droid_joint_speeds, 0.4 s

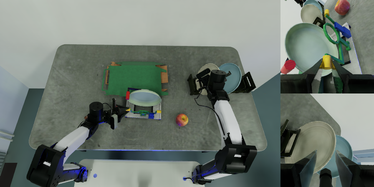R joints -3 95 79 -17 19 -45, 491 -391 215, 75 -38 -55, 18 -68 71, 35. L joints -19 84 35 22 41 79, 324 75 128, 42 -84 -35, -60 3 -80, 16. Camera 15 13 959, 44 -1 -90, 2 -100 2

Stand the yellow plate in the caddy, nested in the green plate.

[-0.03, 0.12, 0.17, -0.11, 0.09, 0.10, 0.60, 0.00, 0.00, 0.00, 0.00, 0.00, 0.00, 1.00]
